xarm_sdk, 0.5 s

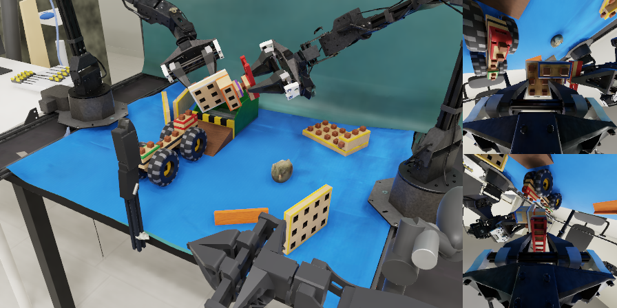R 20 -53 213, -60 70 -39, -54 -71 -45, 31. L -17 51 195, -38 -67 -64, 59 -71 39, 45. Camera -777 -448 546, 75 42 -51, 49 -87 0
right.set_servo_cartesian([19.8, -52.6, 213.3, -131.0, 53.3, 5.7])
right.set_gripper_position(428)
left.set_servo_cartesian([-17.2, 50.5, 194.6, 148.9, 41.6, 17.7])
left.set_gripper_position(633)

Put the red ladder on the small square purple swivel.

right.set_servo_cartesian([12.3, -43.0, 208.1, -131.1, 53.5, 5.8])
right.set_gripper_position(0)
left.set_servo_cartesian([-16.4, 50.1, 194.6, 148.8, 41.5, 17.6])
left.set_gripper_position(0)
